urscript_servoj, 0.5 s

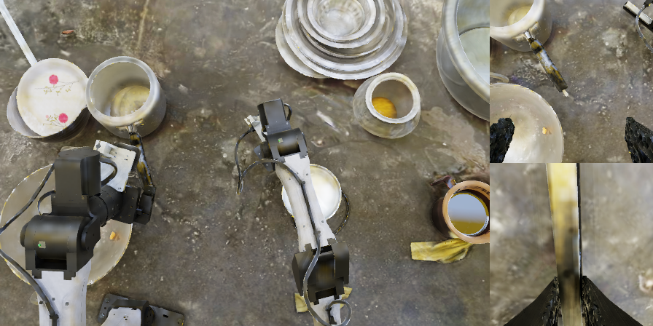R joints 29 144 134 -67 6 -21, 482 13 45, 24 1 -97, 73 -66 17, 20. L joints 12 76 99 -85 7 11, 270 271 302, 47 -2 -88, -2 -100 2, 94. Camera 186 22 1095, 22 6 -97, 26 -97 0
servoj([0.5007, 2.5162, 2.3380, -1.1680, 0.1113, -0.3688]) # right
rq_move(201) # right
servoj([0.2169, 1.3323, 1.7198, -1.4829, 0.1239, 0.1943]) # left
rq_move(0) # left

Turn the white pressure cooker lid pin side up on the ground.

servoj([0.4390, 2.1214, 1.9137, -0.9409, -0.0777, -0.2926]) # right
rq_move(255) # right
